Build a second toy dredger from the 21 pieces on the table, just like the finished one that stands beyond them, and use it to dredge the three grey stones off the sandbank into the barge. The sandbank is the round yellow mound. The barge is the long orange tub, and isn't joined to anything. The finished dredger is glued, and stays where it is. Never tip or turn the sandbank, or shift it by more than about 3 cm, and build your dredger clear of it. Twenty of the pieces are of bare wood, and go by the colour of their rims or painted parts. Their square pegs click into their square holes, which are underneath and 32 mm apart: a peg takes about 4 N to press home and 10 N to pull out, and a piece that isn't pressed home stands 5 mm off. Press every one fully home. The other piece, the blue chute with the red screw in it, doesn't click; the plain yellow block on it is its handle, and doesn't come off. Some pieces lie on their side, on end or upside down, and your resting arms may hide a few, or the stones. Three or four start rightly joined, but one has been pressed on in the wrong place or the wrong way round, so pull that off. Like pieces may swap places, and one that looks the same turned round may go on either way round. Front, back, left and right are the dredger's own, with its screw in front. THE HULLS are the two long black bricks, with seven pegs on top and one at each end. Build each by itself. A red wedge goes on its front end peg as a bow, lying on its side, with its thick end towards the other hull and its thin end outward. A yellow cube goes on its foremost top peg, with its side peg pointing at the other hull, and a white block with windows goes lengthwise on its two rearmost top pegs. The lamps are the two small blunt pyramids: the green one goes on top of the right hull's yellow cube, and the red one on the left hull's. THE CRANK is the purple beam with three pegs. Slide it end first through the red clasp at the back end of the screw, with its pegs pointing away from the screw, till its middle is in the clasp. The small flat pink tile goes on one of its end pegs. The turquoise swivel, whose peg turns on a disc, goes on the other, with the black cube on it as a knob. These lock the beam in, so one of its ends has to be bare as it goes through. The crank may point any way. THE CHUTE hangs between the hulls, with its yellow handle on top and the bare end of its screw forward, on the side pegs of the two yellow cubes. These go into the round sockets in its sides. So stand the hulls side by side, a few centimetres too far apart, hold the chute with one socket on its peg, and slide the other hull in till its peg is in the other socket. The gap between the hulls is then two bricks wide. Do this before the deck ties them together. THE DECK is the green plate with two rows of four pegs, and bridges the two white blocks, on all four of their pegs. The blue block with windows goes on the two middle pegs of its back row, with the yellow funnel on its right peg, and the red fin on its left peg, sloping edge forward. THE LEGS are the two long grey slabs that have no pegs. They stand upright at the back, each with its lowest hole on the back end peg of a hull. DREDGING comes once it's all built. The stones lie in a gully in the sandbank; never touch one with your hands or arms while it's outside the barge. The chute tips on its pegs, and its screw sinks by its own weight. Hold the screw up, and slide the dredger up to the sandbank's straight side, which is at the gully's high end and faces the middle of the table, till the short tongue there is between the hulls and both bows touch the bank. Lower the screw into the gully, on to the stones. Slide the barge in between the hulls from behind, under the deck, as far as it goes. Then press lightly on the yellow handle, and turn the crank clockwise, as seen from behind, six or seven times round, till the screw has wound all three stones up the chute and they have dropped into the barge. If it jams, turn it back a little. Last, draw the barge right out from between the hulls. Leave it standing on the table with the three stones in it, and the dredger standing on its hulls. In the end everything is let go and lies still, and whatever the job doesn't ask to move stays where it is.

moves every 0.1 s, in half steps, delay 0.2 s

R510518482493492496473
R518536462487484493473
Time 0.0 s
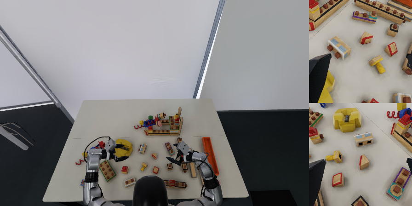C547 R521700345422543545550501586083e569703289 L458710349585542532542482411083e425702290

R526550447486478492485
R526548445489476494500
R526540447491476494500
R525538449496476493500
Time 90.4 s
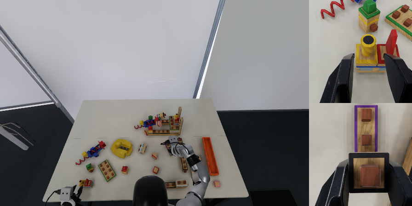C547 R528739365482587546593500537031e555695308 L393733309503551586600500497032e430712242

R506522486491500497490
R507522487493500496490
R506522486491500497490
R506522486493500496490
R506522486491500497490
R504522484491498497490
R504522484491498497490
R506522486493500496490
R506522486493500496490
R506522486493500496490
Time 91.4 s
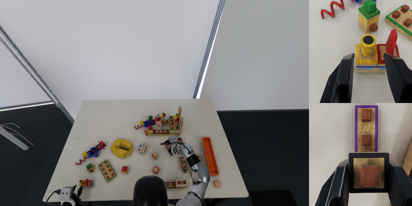C547 R528739365481587545593500537031e555695308 L393733309503551586600500497032e430712242

R504522484491500497490
R504522484491500497490
R504522484491500497490
R506522486491500497490
R506520486491500497490
R506520486491498497490
R503508491496500499490
R501496496499500499490
R501492496
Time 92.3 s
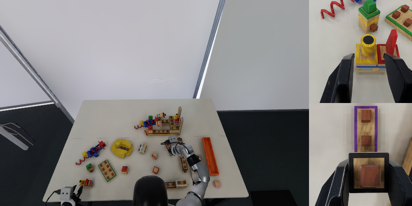C547 R528739366482587546593500537031e555695308 L393733309503551586600500497032e430712242

R501488496
R501488501
R503490508
R503494511
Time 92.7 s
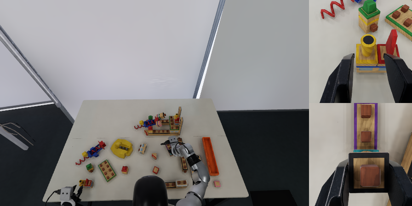C547 R529739365483588544593499538031e555694308 L393733309503551586600500497032e430712242

R503500508
R500504506
R500506506
R500506506
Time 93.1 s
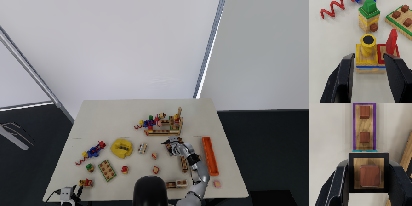C547 R529739365482588543593500537031e555694309 L393733309503551586600500497032e430712242

R500508503
R503512497
R504516493496500499490
R504520490494500497490
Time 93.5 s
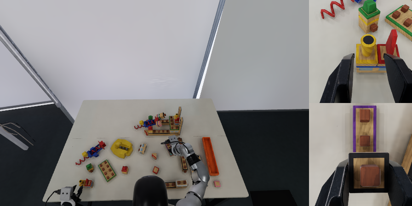C547 R529739366482588545593500537031e555694309 L393733309503551586600500497032e430712242

R507522487493500496490
R506522486493498496490
R506522486493498496490
R506522486493500496490
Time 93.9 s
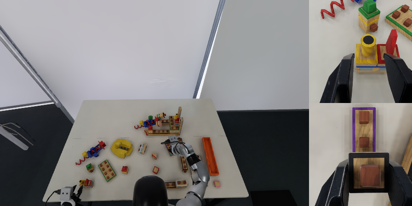C547 R529739366482587545593500537031e555694309 L393733309503551586600500497032e430712242

R506520486493500496490
R504520484491500497490
R504520484491498497490
R506520486491500497490
R506520486493500496490
R506520486491500497490
R504520484491498497490
R506520486491500497490
R506520486493500496490
R506520486493500496490
R503520486491498497490
R503508491496498499490
R501496496499500499490
R501492496
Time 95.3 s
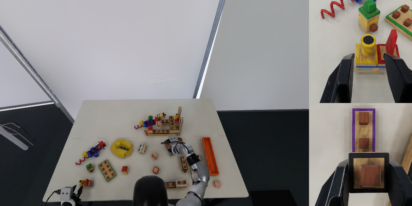C547 R529739367482587546593500537031e555694309 L393733309503551586600500497032e430712242

R501486496
R496488496
R489490497
R487492502
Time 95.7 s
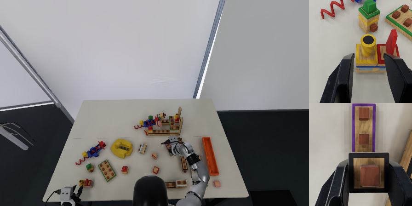C547 R529739365483589543593499537031e555694309 L393733309503551586600500497032e430712242

R490498501
R496504501
R497504503
R497504503
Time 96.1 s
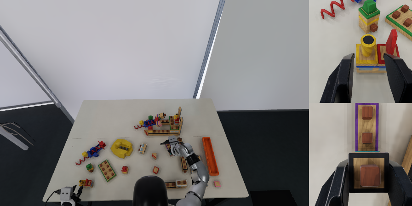C547 R528739365483589543593499537031e555694309 L393733309503551586600500497032e430712242

R496508501
R499512499
R501516493497498500490
R501520490493498499490
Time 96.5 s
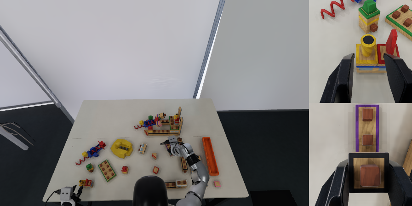C547 R528739365483588545593499537031e555695309 L393733309503551586600500497032e430712242

R503522486491500497490
R504522487491500497490
R503522486493500499490
R503522486493500499490
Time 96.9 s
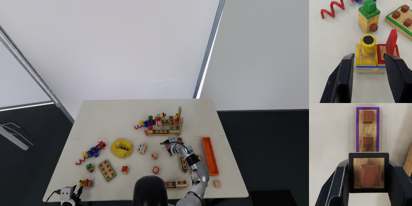C547 R527739366482587545593500537031e555695309 L393733309503551586600500497032e430712242

R503520486493500499490
R503522486491500497490
R503522486491500497490
R506522486493500496490
R504522484494498497490
R503522486493498499490
R504522484493500499490
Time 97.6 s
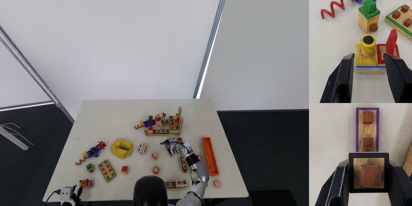C547 R527739366482587545593499537031e554695309 L393733309503551586600500497032e430712242

R504522484491500497490
R503520486491500497490
R506522486491500497490
R503508491496500499490
R500496497499500501490
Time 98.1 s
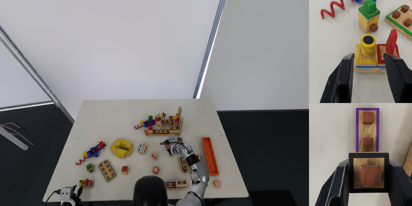C547 R527739366482587546593499537031e555695309 L393733309503551586600500497032e430712242

R501492496
R500488494
R500484497
R499478501
R497474506
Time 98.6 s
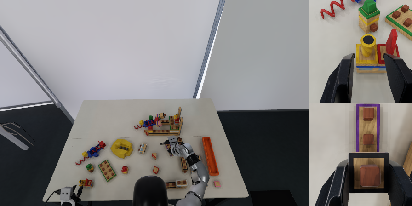C547 R528739365482588543593500537031e555694309 L393733309503551586600500497032e430712242

R497474506
R499482504
R500486506
R499488504
